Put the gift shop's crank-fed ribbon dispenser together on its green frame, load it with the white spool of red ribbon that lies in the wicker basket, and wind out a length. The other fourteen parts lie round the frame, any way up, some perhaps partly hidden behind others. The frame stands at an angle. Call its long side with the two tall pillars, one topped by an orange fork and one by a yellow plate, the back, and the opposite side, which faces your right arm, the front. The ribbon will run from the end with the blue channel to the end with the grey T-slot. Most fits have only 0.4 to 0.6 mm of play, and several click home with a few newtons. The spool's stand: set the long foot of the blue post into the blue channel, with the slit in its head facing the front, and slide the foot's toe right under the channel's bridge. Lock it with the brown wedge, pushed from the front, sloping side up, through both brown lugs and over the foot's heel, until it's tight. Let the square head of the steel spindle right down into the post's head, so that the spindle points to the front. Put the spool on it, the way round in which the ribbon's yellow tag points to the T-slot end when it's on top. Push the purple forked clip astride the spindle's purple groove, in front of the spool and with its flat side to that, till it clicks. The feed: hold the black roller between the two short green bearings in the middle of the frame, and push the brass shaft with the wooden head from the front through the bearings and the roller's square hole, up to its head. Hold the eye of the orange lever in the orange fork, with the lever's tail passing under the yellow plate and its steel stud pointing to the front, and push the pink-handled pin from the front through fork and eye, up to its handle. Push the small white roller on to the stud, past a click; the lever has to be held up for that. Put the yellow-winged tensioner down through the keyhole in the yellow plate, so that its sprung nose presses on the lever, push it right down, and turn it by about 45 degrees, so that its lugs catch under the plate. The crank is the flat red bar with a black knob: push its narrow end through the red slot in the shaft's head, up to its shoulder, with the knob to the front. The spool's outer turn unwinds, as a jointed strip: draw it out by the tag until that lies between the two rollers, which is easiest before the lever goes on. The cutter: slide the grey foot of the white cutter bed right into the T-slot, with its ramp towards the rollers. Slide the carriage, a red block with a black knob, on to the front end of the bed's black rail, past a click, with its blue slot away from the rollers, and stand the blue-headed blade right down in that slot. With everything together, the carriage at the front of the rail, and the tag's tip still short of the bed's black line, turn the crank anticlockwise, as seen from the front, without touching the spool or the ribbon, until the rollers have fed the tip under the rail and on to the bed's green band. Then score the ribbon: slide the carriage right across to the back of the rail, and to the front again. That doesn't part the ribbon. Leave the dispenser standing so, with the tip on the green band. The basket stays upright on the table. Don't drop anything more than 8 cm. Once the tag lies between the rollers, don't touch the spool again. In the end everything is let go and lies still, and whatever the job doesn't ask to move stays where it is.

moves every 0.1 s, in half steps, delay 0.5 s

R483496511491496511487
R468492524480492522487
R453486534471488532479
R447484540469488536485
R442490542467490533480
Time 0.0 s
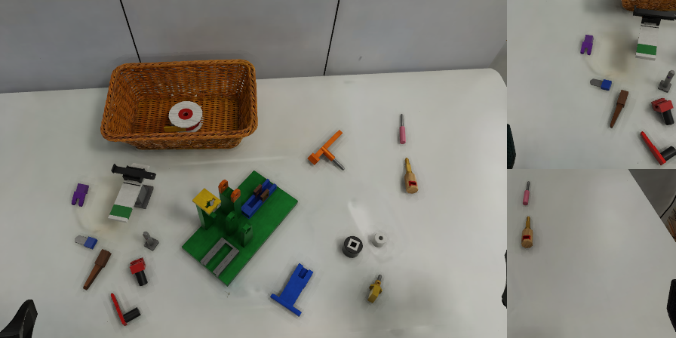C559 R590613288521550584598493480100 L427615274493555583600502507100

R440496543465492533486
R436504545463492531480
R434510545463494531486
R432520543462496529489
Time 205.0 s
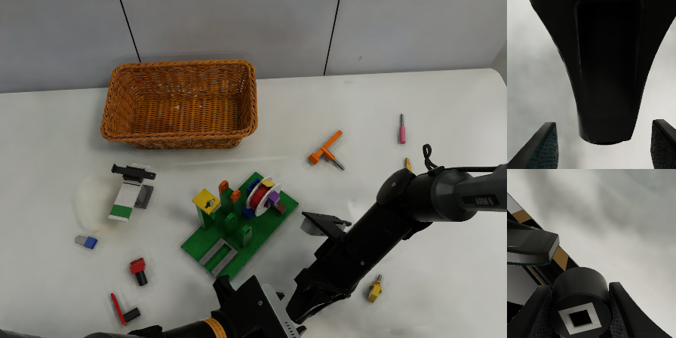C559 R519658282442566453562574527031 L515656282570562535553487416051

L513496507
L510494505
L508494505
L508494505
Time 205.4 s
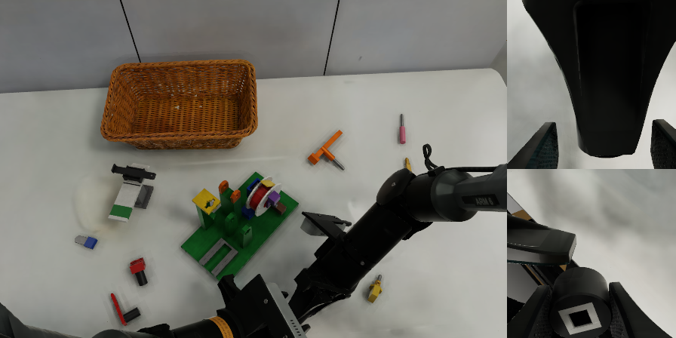C559 R519658282442566453562574527031 L517658283570562535553487416051

L508494505
L508494505
L504496502
hold
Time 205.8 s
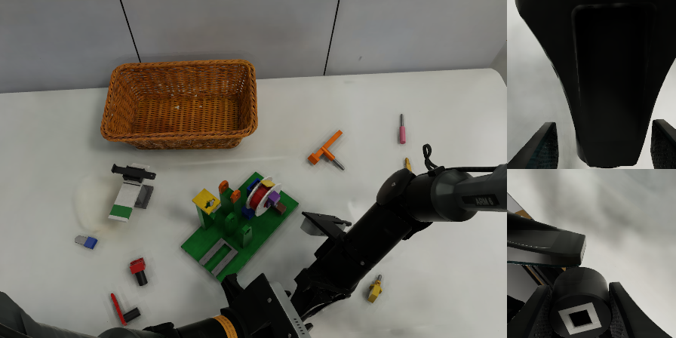C559 R519658282442566453562574527031 L518658283570562535553487416051

hold
hold
L500500500500500500460
L500500500500500500460
L500500500500500500462
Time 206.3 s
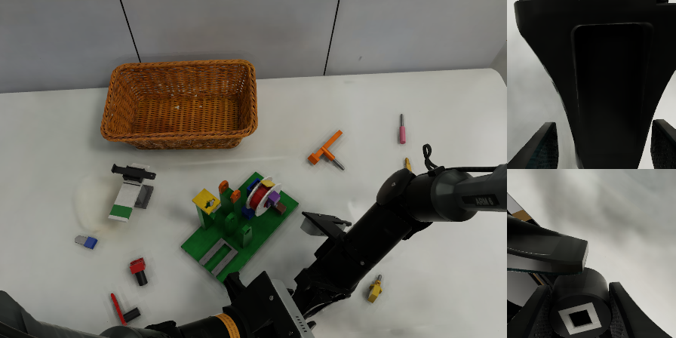C559 R519658282442566453562574527031 L519657284571561536553486416051

L500500500500500500469
L500500500500500500469
L500500500500500500469
hold
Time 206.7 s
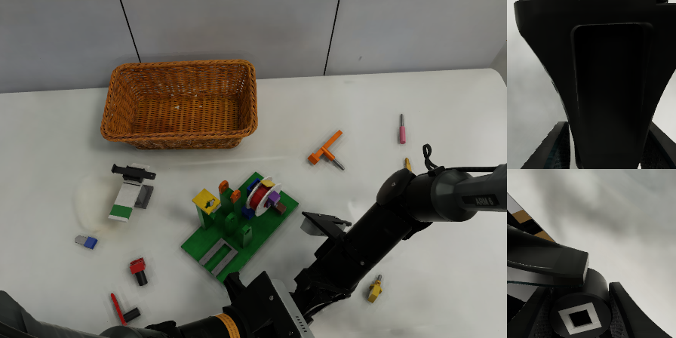C559 R519658282442566453562574527031 L519657284571561535553486416034

hold
hold
hold
R500500500500500500514
R500500500500500500509
R500500500500500500507
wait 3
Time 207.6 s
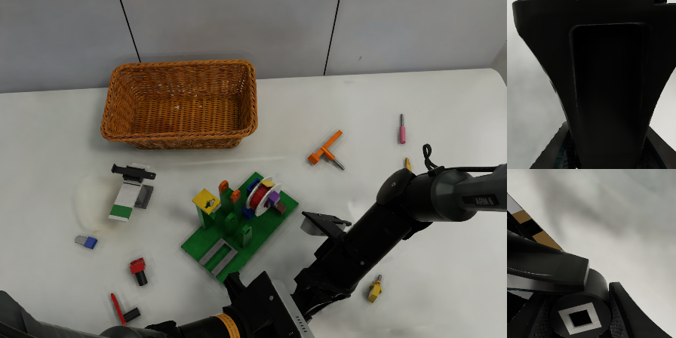C559 R519658282442566453562574527032 L519657284571561535553486416031

R507492507
R517482513
R529476518502500498500
R538472525504500494500
R552490528510506481500 L505504508488492503490
R564510529515510467500 L511508515474484504490
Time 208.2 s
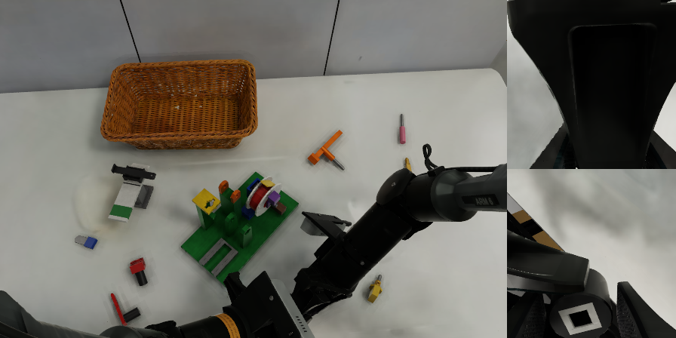C559 R519657282442566453562574527040 L519657284571561535553486416031

R572524534519516459494 L511510519463476507490
R575530542526518456494 L507512519459474509490
R576530548529522458500 L502510520461472511490
R576526548529524460500 L498506520461472511490
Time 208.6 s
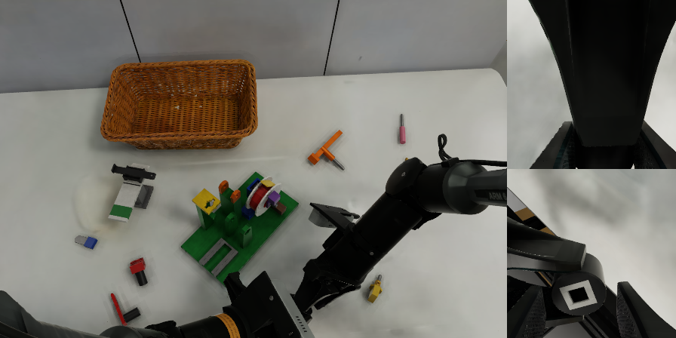C559 R522654285443567453563573527040 L519657284571561535554486417031

R576520552531526462500 L494502522463470513490
R574516556535526465500 L492500521465468513490
R571508562537528469500 L486496523467466513490
R571502566538528471500 L484490523467464513490
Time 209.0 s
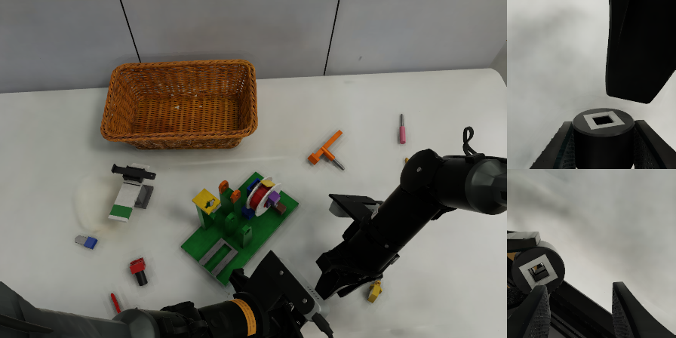C559 R532657290455581463578556527035 L521658288565568533564473428031

R567494570542528475500 L480488522467462513490
R564488571544528477500 L476484522469462514490
R552494576547526486500 L472480524473462514490
R542502582549526492500 L468476524475462516490
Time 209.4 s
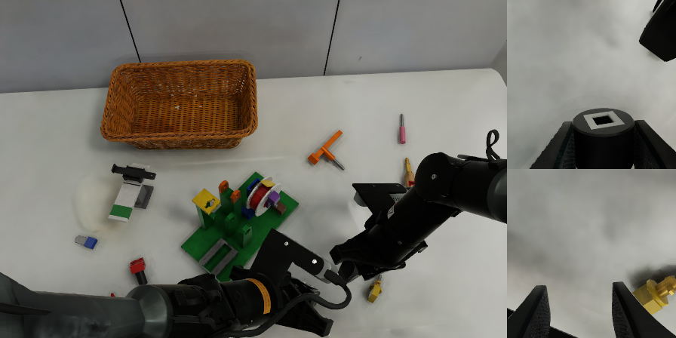C559 R543659298469593482591535524035 L521659292556578528577465446031

R533518585552522498500 L466472523477460516490
R529526589554522502500 L462470523477458516490
R533526583554520500500 L458466523479458516490
R540524577552520496500 L456464521481458517490
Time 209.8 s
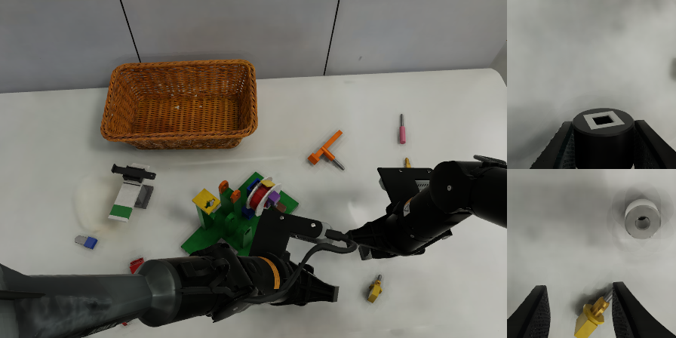C559 R552659307481598504597519515035 L519657296544586525588463471031

R549514568553520492500 L452466518483458517490
R555504561553520490500 L450466518485456517490
R564492551551520486500 L448470518485456517490
R571484544551518484500 L448474518487456517490
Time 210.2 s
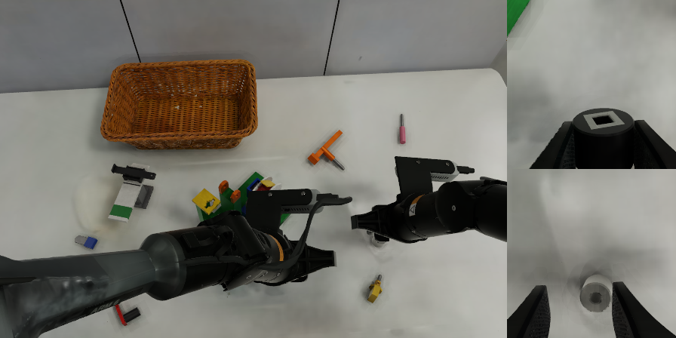C559 R557662319484594531599514507035 L515654301532592522595468497031

R574474534550518480500 L447484516487456517490
R576466526550516478500 L447492514489456517490
R555470516535512483500 L459498507491470513490
R533478511521506490500 L459502507493468515490
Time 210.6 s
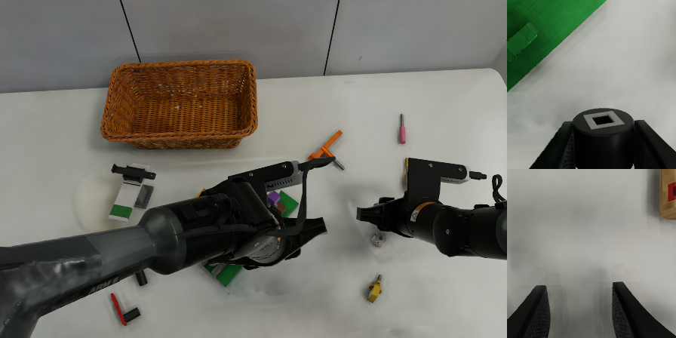C559 R563666329491583555599511500035 L508649304519596520595477522031

R516486505510502495500 L457506509493464517490
R510492501506502494500 L463504505493472513490
R508492499506500496500 L463504505493472513490
R508492499506500496500 L463504507495474514490
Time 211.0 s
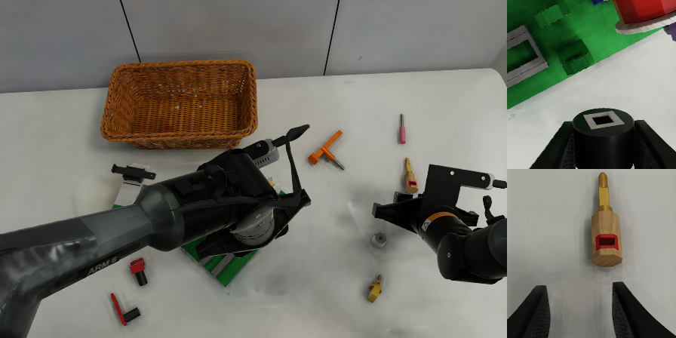C559 R573664334504567574600503492035 L502646308508598518587484546031

R506494498 L465504507495472514490
L472502502495480512490
L478504502495486510490
L482508503497488508490
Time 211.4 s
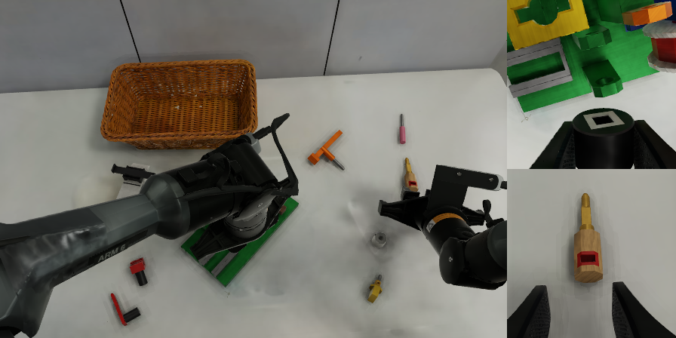C559 R575662335507564577599501490035 L497646310500599516579490560031

L484510505497488508490
L484512505497488510490
L485512507497488510490
L486508503495490508490
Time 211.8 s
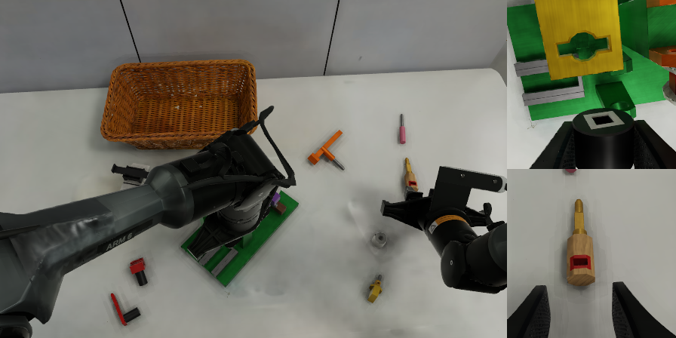C559 R576661335508562578599500489035 L494647312494599514571495570031

L486502499496494506490
L488498495498498506490
L489498493498498506490
L489498493498498506490
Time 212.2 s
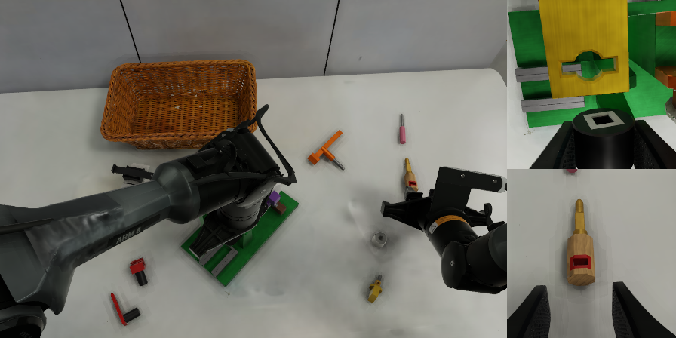C559 R576661335508562578599500490035 L493649313491599514567496574031

L491498493496500506490
L493498493
L496498496
hold
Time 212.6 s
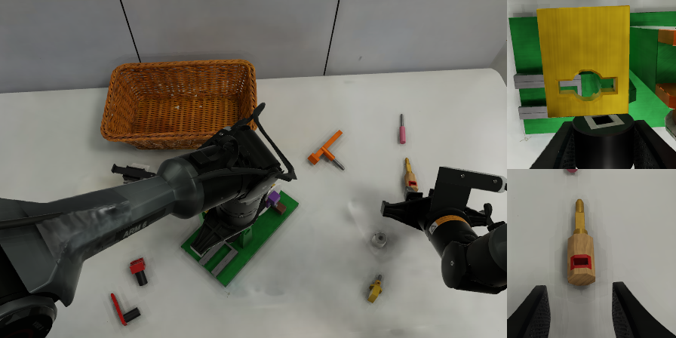C559 R576661335508562578599500490035 L492650314489599513564497576031

hold
hold
hold
L504502498502502500490
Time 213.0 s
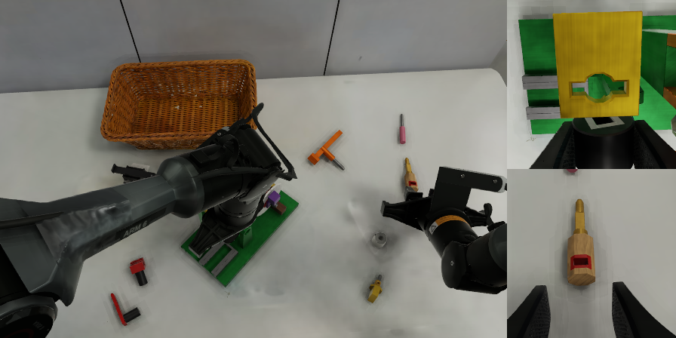C559 R576661335508562578599500490035 L491649314487598512564499577031

L506506496502502502490
L506506496
L504506498
L504504500
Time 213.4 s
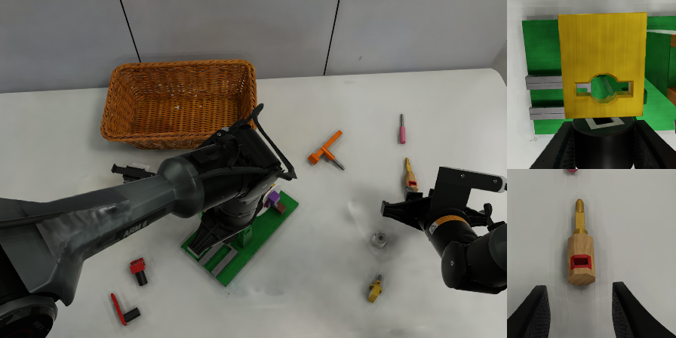C559 R576661335508562578599500490035 L491649313487598511564500577031

hold
hold
hold
L504502502
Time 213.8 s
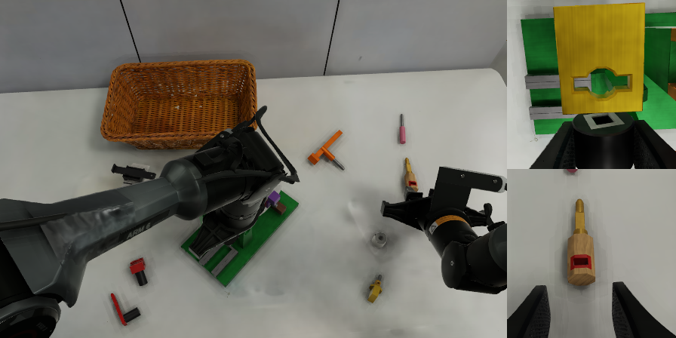C559 R576661335508562578599500490035 L491650313486598512565500576031

L504504502
L504504504
L504506506
L506506506
L505506508
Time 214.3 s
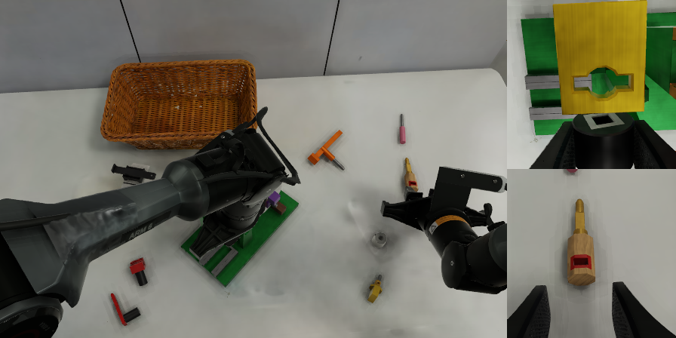C559 R576661335508562578599500490035 L491650313485598512565501576031

L505506508
L507506509
L505504508
L504504506
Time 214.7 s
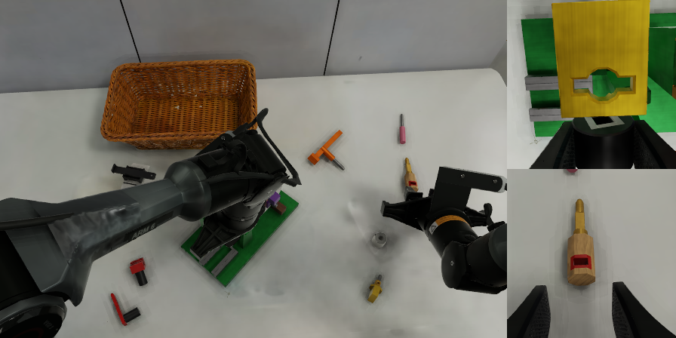C559 R576661335508562578599500490035 L491651313485598511565501576031

L504502504
L504500504
L504500504
L502500504
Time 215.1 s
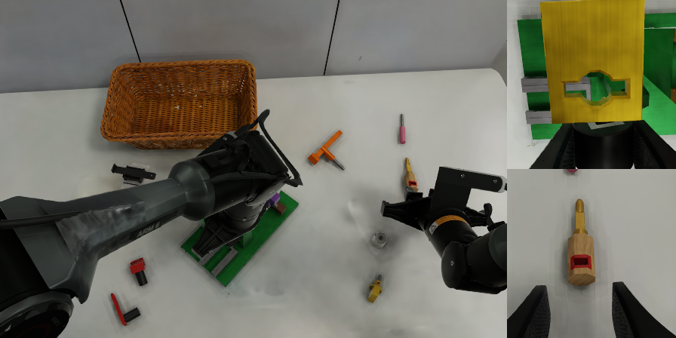C559 R576661335508562578599500490035 L492652313484598511565502576031

L502500504
hold
hold
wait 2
L502504502
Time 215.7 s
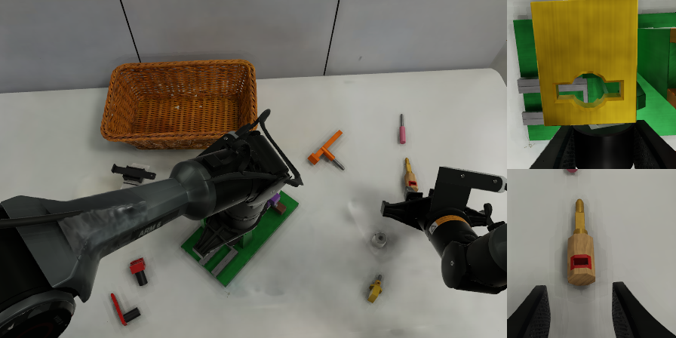C559 R576661335508562578599500490035 L492652314485598512565501576031

L506510504
L506510506
L507512507
L507512509
L506510506
L506510506
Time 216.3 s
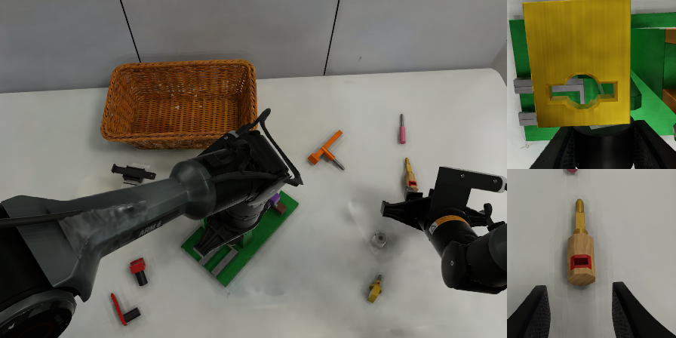C559 R576661335508562578599500490035 L492653314485598512565500576031

L506512506
L506510506
L504506504
L502502502
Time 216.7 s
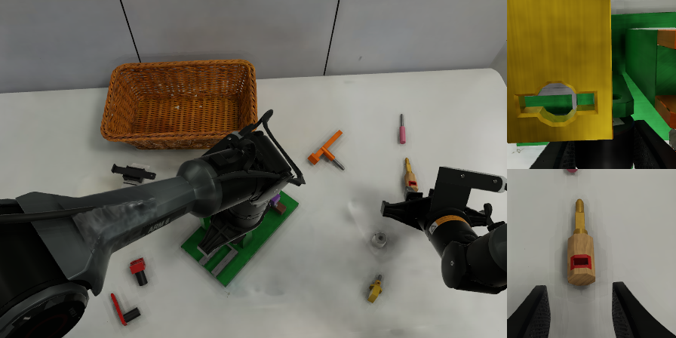C559 R576661335508562578599500490035 L493655316485598512565501576031

hold
hold
R501512518
R502522530
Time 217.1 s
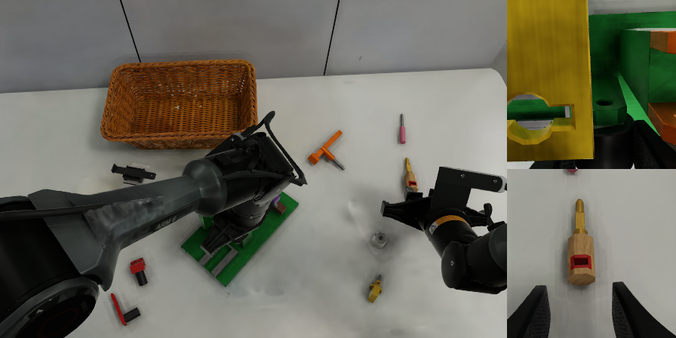C559 R576661335508562578599500490035 L494656316485598512565501576031

R501518534
R499510540
R499506538506500498500
R499506536
R499504532
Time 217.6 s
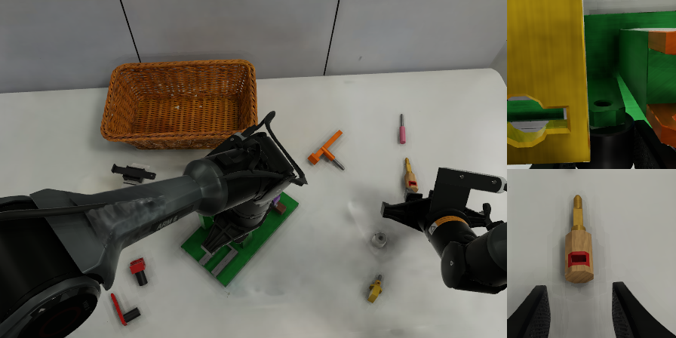C559 R577663335508563577599499490035 L494657317485598512565501576031

R500502526
R498500526
R498500526
R498502528
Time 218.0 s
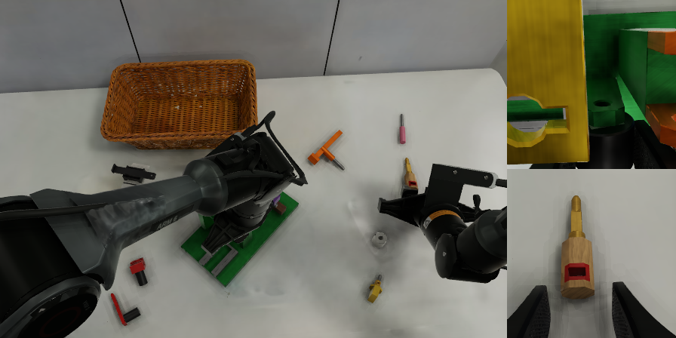C559 R577667339509563577599499490035 L494657317485598512565501576031

R500502526
R498498522
R499496518
R497494516
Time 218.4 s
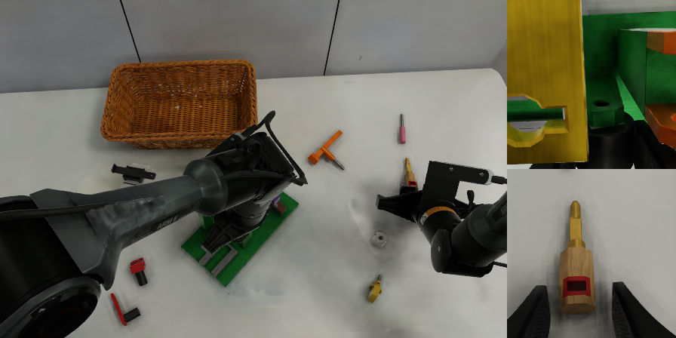C559 R577669342509563577599498490035 L494657317485598512565501576031

R497492514
R497492514
R497492514
R497494510
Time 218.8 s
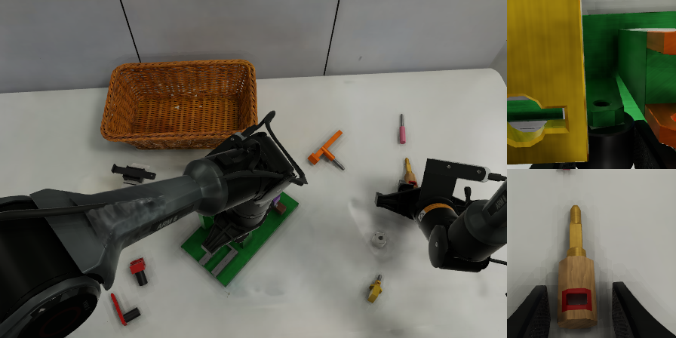C559 R578670343509563577599498490035 L494657317485598512565501576031

R500496506
hold
hold
hold
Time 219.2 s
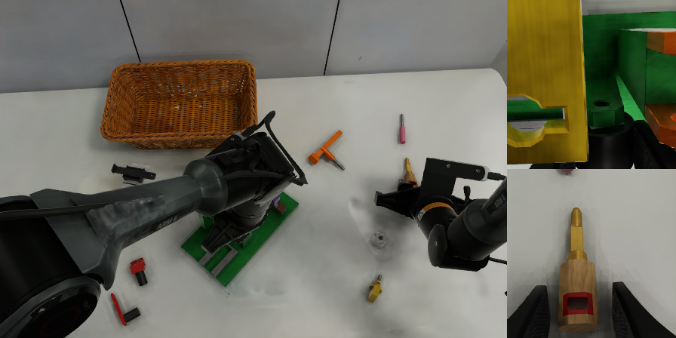C559 R578670344509562578599498490035 L494657317485598512565501576031

hold
R500500500500500500465
R500500500500500500465
R500500500500500500481
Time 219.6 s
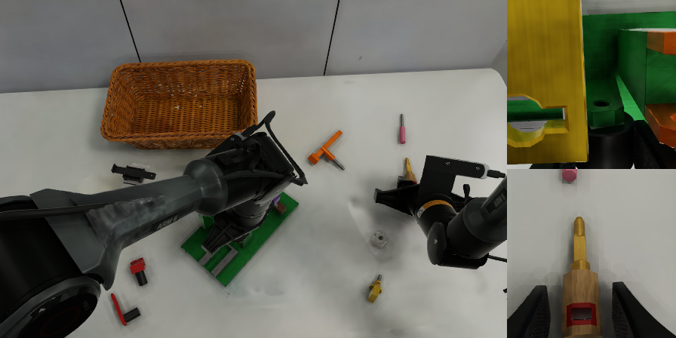C559 R577669345509562578599499490035 L494657317485598512565501576031

R500500500500500500481
R500500500500500500481
R500490500
R500480500
R482464495498492500490
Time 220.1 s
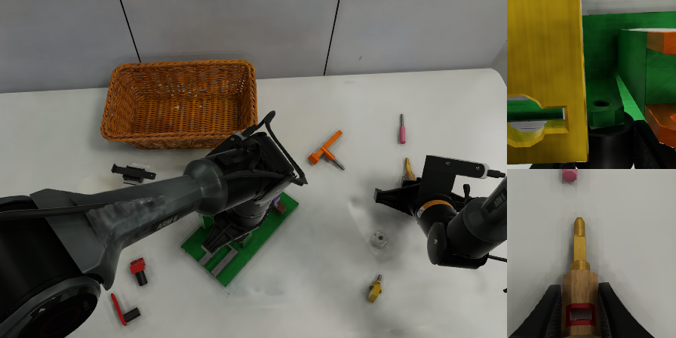C559 R577669345509561578599499490020 L494657317485598512565501576031

R465452491498486500490
R441460481494476500490
R424474472492468499490
R430488468492470497490
R427492462490466495490
R425494454490462495490
R435498457490466495490
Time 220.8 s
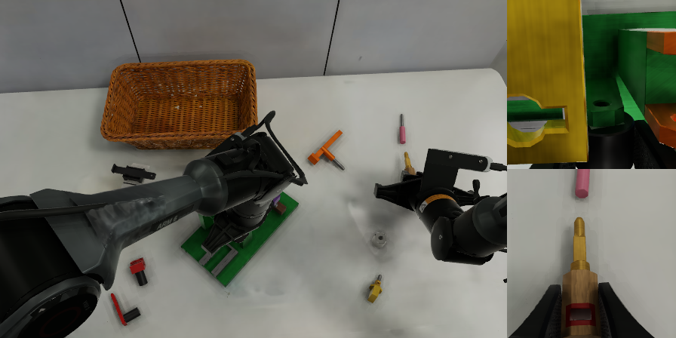C559 R574664345505561579600500494020 L494657317485598512565501576031

R436500451492466495490
R432500444492464495490
R444500449492468495490
R444500443493466493490
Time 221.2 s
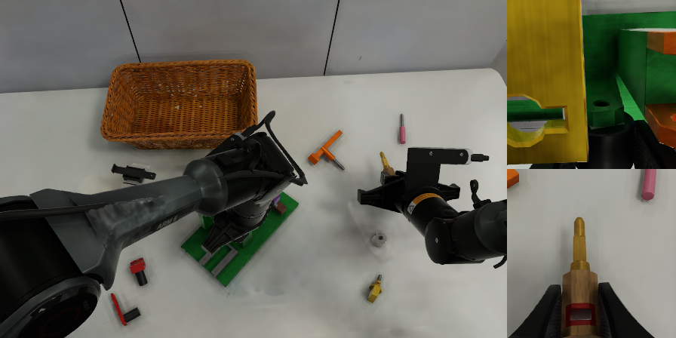C559 R563660342492563577600500510020 L494657317485598512565501576031

R441498437493464493490
R454500444493470493490
R455502440493468493490
R449502434494466494490
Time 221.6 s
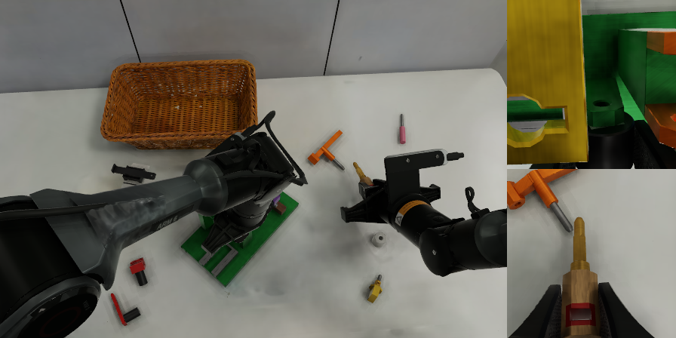C559 R552659336479566573596499529020 L494657317485598512565501576031

R459502440494470496490
R455502438498472500490
R447504436498472506490
R441502433499472510490
